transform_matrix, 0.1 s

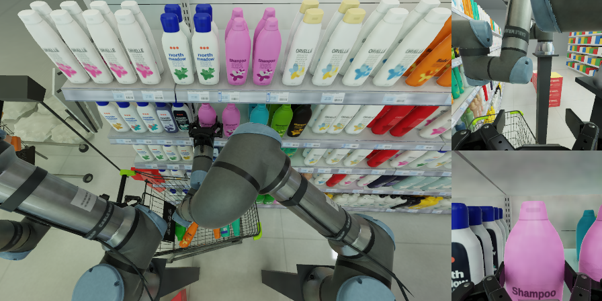R 625 116 119, 100 0 0, 0 -100 -1, 78. L 209 335 -4, -13 -97 -19, -99 13 0, 87. Camera 68 2 755, 52 4 -85, 4 -100 -2
right matrix: -0.002 0.002 1.000 0.625 -0.008 -1.000 0.002 0.116 1.000 -0.008 0.002 0.119; gripper: 0.078
left matrix: -0.026 -0.991 -0.129 0.209 -0.188 0.131 -0.973 0.335 0.982 -0.001 -0.190 -0.004; gripper: 0.087

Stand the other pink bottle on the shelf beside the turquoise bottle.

right matrix: -0.004 0.004 1.000 0.625 -0.007 -1.000 0.004 0.116 1.000 -0.007 0.004 0.117; gripper: 0.038
left gripper: 0.088
